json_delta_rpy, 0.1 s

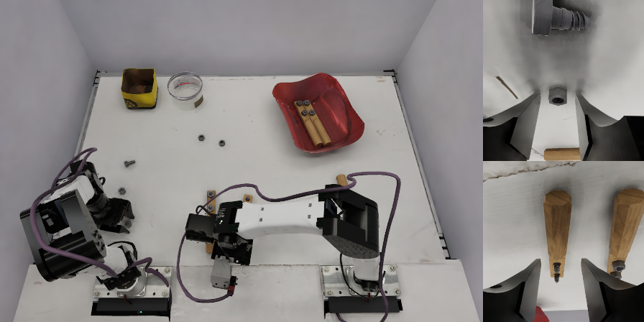R 121 25 64, 9 -4 -100, 18 98 -2, 47. L 165 354 15, 0 0 -100, 98 -18 0, 42. Camera -164 18 978, 49 0 -87, -1 -100 0

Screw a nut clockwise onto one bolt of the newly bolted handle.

{"right": {"position": {"x": -5.2, "y": 1.3, "z": 0.0}, "rotation": {"roll": -0.2, "pitch": -1.4, "yaw": -0.3}, "grip": 0.52}, "left": {"position": {"x": 0.6, "y": -0.4, "z": 0.3}, "grip": 0.47}}
